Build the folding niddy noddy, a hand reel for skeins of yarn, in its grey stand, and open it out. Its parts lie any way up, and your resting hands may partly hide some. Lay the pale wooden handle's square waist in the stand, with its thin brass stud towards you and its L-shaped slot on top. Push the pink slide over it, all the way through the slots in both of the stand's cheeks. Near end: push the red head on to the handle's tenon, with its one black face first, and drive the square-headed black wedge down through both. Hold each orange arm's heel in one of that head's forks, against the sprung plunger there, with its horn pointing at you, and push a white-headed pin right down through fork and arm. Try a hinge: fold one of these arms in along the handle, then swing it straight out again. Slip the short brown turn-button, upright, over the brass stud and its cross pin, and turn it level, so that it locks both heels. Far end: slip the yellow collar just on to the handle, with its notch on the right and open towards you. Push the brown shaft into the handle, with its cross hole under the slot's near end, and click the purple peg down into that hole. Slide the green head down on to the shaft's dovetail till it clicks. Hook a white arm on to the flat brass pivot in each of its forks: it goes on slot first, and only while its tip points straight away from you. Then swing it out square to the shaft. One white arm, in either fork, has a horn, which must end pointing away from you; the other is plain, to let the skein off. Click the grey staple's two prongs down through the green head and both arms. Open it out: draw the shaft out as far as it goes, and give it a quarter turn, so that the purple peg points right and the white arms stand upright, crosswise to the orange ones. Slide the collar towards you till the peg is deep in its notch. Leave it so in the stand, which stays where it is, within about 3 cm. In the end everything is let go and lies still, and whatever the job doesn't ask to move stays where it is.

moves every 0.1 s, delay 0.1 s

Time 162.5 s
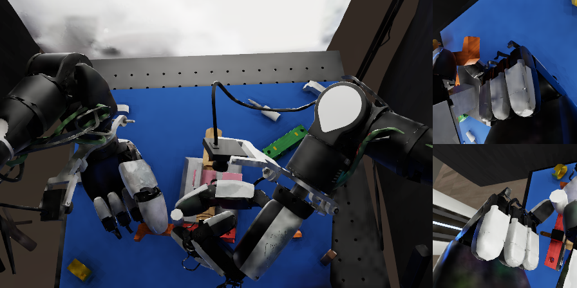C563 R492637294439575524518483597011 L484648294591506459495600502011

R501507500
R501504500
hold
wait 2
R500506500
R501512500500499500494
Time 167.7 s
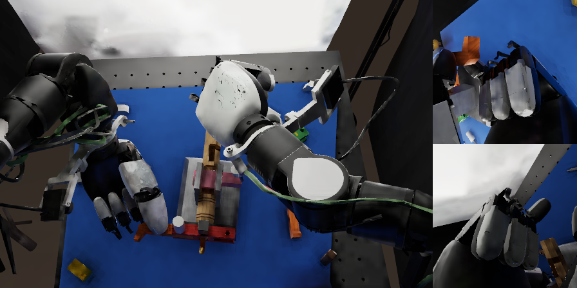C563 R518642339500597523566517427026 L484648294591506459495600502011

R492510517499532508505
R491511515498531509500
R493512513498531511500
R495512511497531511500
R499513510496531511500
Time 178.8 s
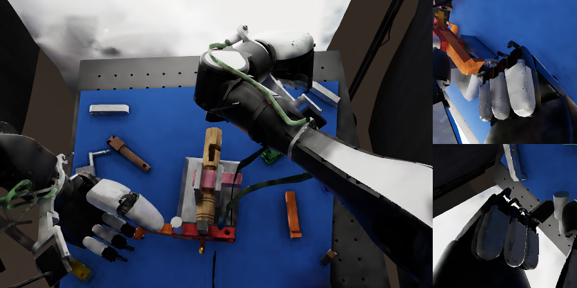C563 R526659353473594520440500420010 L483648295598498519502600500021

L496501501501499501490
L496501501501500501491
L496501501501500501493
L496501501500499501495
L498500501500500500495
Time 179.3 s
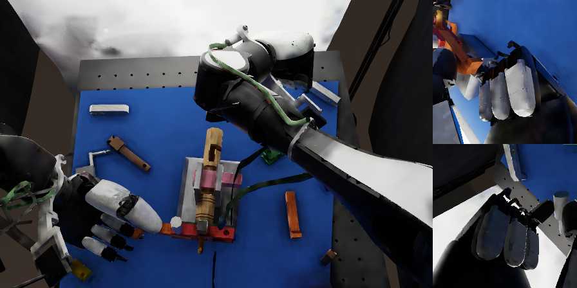C563 R526659353473594520440500420010 L483648295598499519501600501011

L498500501500500500495
L498500501500499500495
L498500501500500500505
hold
hold
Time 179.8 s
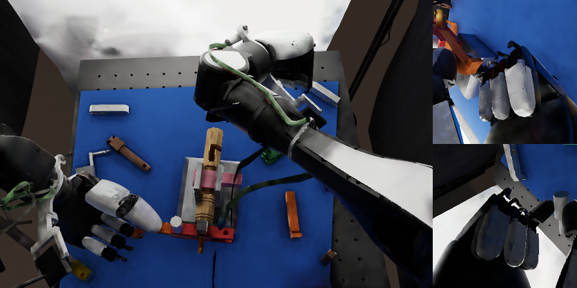C563 R526659353473594520440500420010 L483648295598499520501600501011

hold
hold
L499500500500500501514
L499500500500499501511
hold
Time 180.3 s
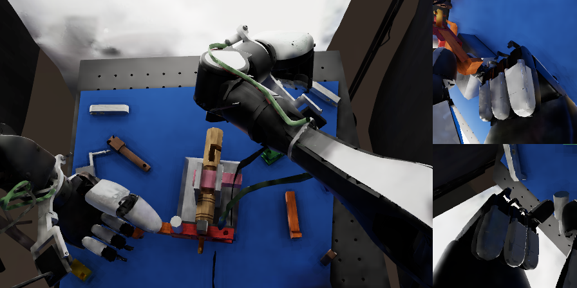C563 R526659353473594520440500420010 L482648295598499520501600500012

hold
L504500499
L504500499
L500500499
L495500499500501499500
L495500499500501500495
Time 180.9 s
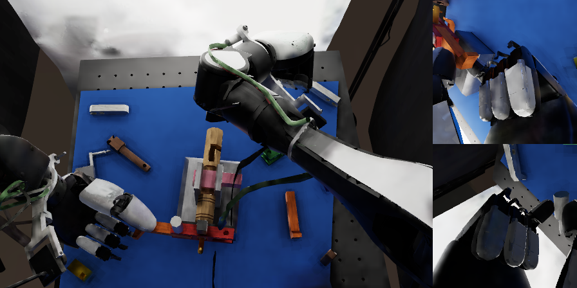C563 R526659353473594520440500420010 L481648295598499520500600501013

L497501501500500500495
L499500500500500500493
L499501500500500501494
L499501500500500501495
L499500500500500500495
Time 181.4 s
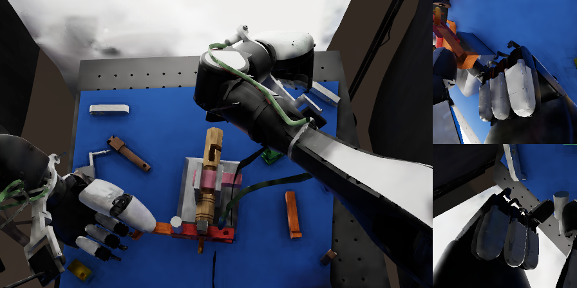C563 R526659353473594520440500420010 L481648295598499520501600501011

L499500500500500500495
L499500500500500500495
L499500500500500500505
hold
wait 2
L503500507500504500500
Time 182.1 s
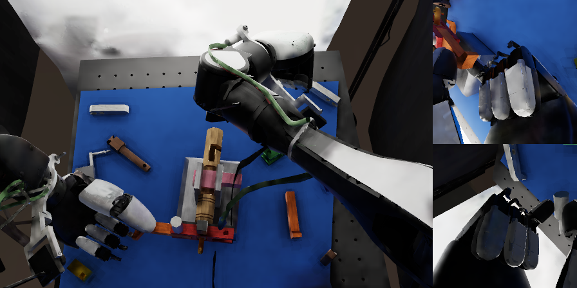C563 R526659353473594520440500420010 L481648295598499520501600501011

L507499513500509500500
L512500517500511501500
L517500520501511501500
L523500519501511500500
L529500519501511500500
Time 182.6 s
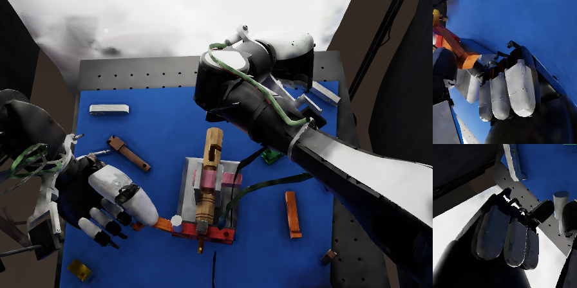C563 R526659353473594520440500420010 L482648298600501500499600499011

L532500515501509499500
L535499509501509499500
L528499505501504498500
L523498503501501497500
L518498502
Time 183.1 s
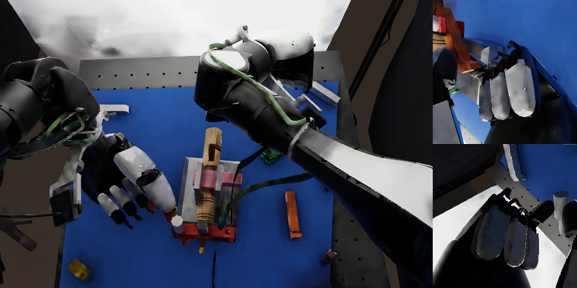C563 R526659353473594520440500420010 L487649302599504486496600500011

L516499501
L515498500
L515498500
L513499500
L509499499
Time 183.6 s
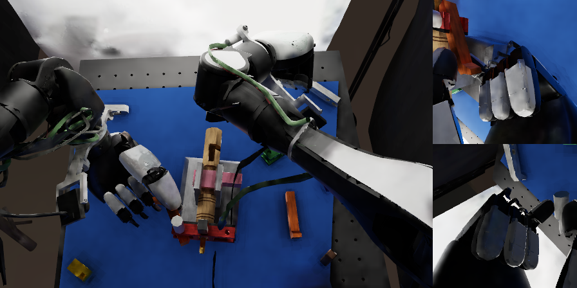C563 R526659353473594520440500420010 L489649303599502487498600501011

L505499498
L501499498
L499499498
L498500499
L498500499
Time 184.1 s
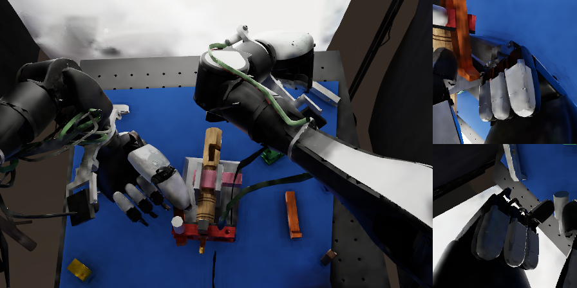C563 R526659353473594520440500420010 L492648303599501487499600501011

L498500500
L498500500
L498500500
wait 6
L500500500500502501490
L501500500500504501493
L502500500501505500493
L502500500501505500493
L502500500500505500493
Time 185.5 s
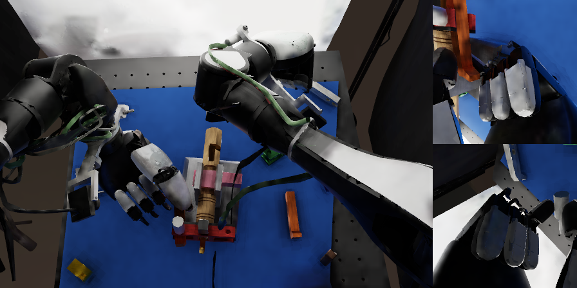C563 R526659353473594520440500420010 L492648303598501482499600502011

L502500500500505500493
L503501500500505501493
L503501500500505501493
L502500500500503500493
hold
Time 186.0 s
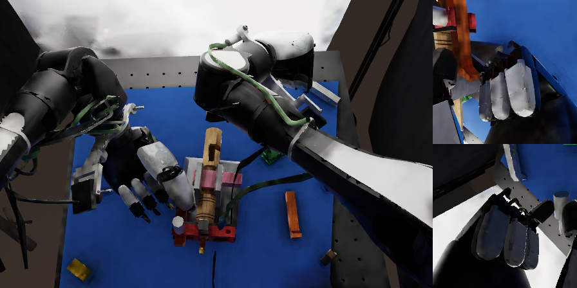C563 R526659353473594520440500420010 L493648302597501474500600502011

hold
hold
L497501500500495501505
L494501501499490500500
L491500502500488499500
L489499502500487499500
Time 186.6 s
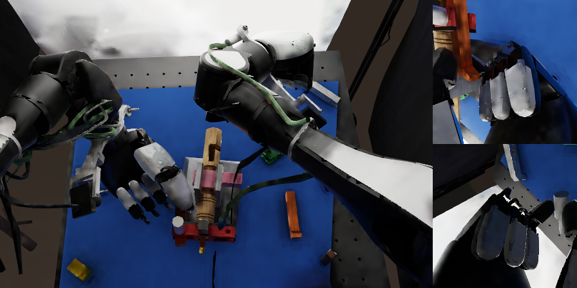C563 R526659353473594520440500420010 L493648303598501481499600501011

L481500499501487500500
L474500498501486500500
L473500494501486500500
L471500491501487500500
L470500485501489501500
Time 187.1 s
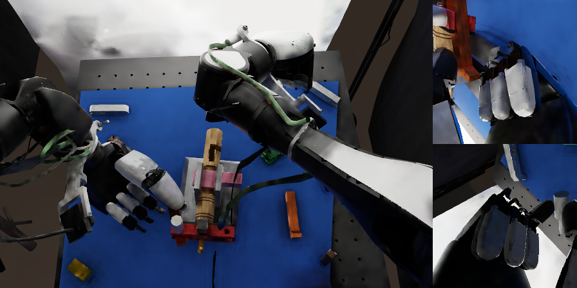C563 R526659353473594520440500420010 L489648303600497506503600502011

L471501480500490502500
L475501477499493502500
L478502475498496503500
L483502475498498503500
L488502477498500502500
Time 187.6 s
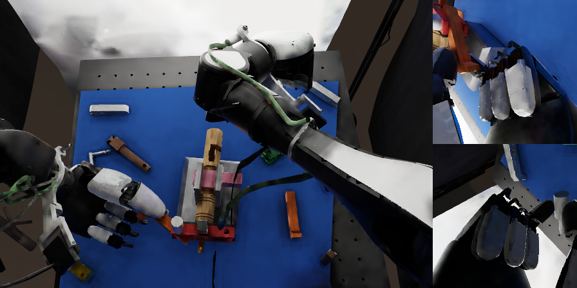C563 R526659353473594520440500420010 L483647299596496526503600504011

L491502481498502502500
L492502484498504502500
L493502485498505502500
L494502486498505502500
L494502487498505502500
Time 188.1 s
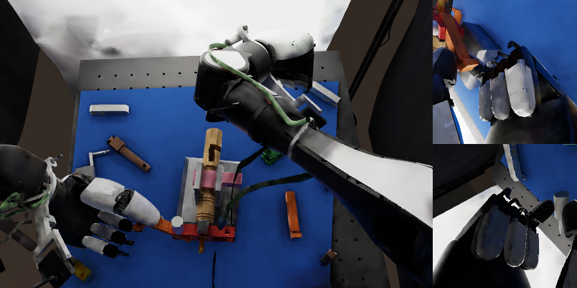C563 R526659353473594520440500420010 L482647297595496530503600504011

L494502487498505502500
L495502489498504501500
L496502491498503501500
L497501493498503501500
L498501495
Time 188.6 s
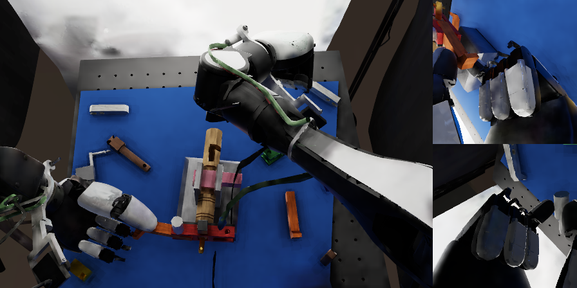C563 R526659353473594520440500420010 L481648295596497527502600503011

L499501498
hold
hold
L500500502
L500500502
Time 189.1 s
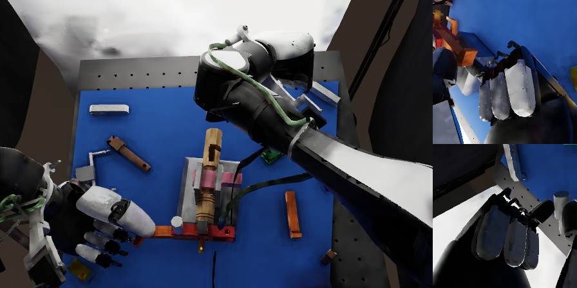C563 R526659353473594520440500420010 L481648293597498525502600501011

L500500502
L500500502
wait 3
L500500502501499500520
L501500502501499500520
L501500501500499500512
L502499506501497499508
L501499507502498499506
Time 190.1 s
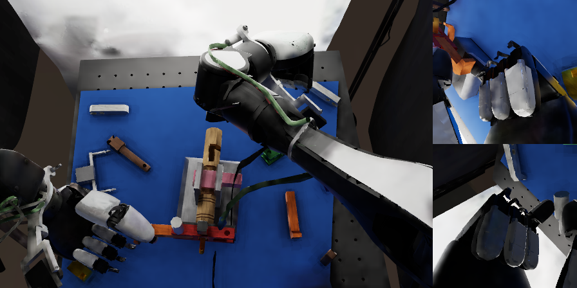C563 R526659353473594520440500420010 L480648291598499522501600500019

L501499505501498500505
L501500503
hold
hold
hold
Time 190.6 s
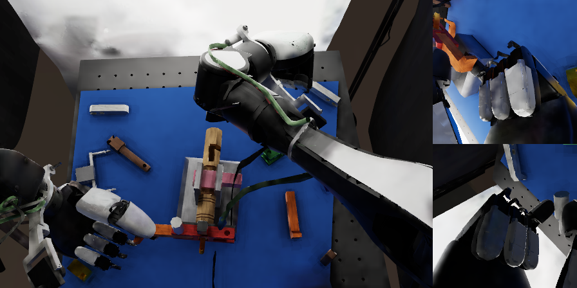C563 R526659353473594520440500420010 L480648292597499524501600501020

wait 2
R499497496497494499500
R498495492494488497500
R498489485491479496500
R498484480489473494500
R500481475488470494500
R503480472488469494500
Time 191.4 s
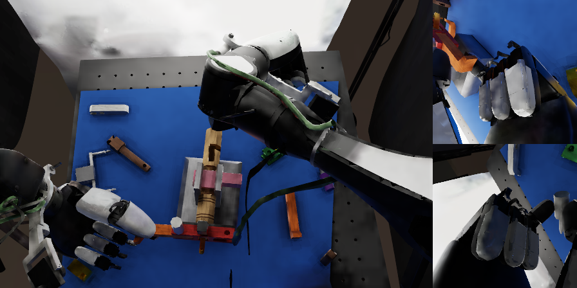C563 R525655346481598497468491406010 L480648292597499524501600501020

R504480470488468494500
R505480469489468494500
R503480468490468494500
R502480468490468495500
R499481468490468496500
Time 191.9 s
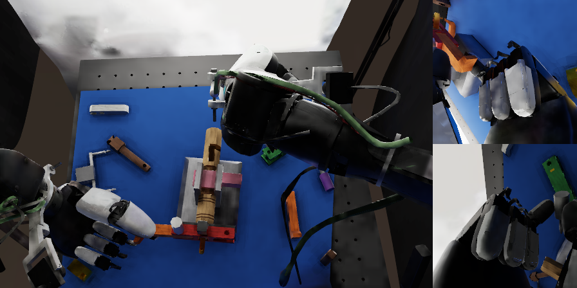C563 R527646331507596471522471407010 L480648293597499524501600501020

R498482469491468497500
R495482471492467498500
R492482471493467499500
R490483471494467500500 L489499504
R488484471494467500500 L477499508
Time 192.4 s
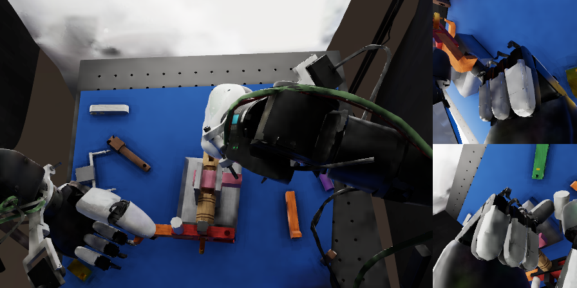C563 R524638316534589470567455441010 L480648293597498524501600501020

R486484472495466501500 L475497516504503499505
R483484472495466502500 L479495521507506499505
R482485471496467503500 L502486522514514499506
R481485472497467503500 L525478520519521499506
R480485471497466504500 L540466509516527499507
